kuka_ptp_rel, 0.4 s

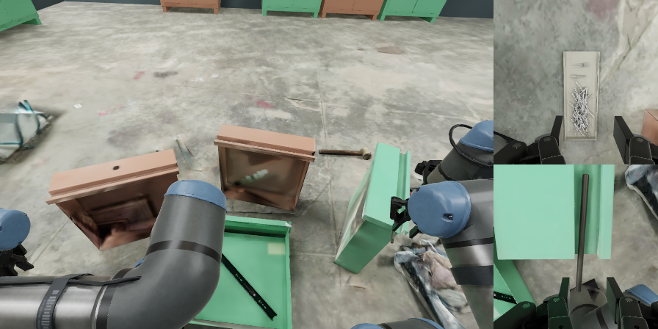R joints -82 -54 -106 -109 90 34, 237 -398 392, 0 0 -100, -45 -89 0, 36. L joints 0 -65 -121 -84 90 -26, 135 605 258, 0 0 -100, 91 42 0, 48. Camera -77 26 927, 71 -1 -71, 2 -100 3

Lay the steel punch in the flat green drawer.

R: PTP_REL {A1 0.39, A2 0.16, A3 -1.61, A4 1.42, A5 0.01, A6 0.97}
R: GRIP(35.7)
L: GRIP(48.2)
